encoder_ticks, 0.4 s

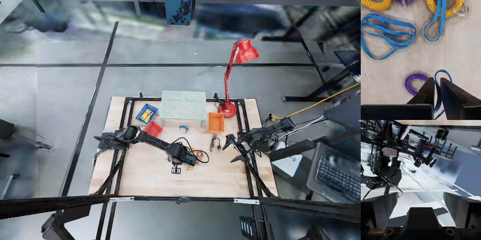R joints 24 5 0 4 -14 -19, -127 -249 198, -59 81 -2, -76 -56 -32, 79. L joints -17 129 110 -71 -1 -15, -141 48 84, 1 1 -100, -100 6 -1, 6. Camera -307 26 1043, 43 0 -90, 1 -100 0
2316,2109,2052,2095,1885,1829,79,1856,3513,3294,1240,2042,1872,6

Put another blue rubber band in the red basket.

2316,2109,2052,2095,1885,1829,79,1863,3474,3249,1248,2041,1910,0
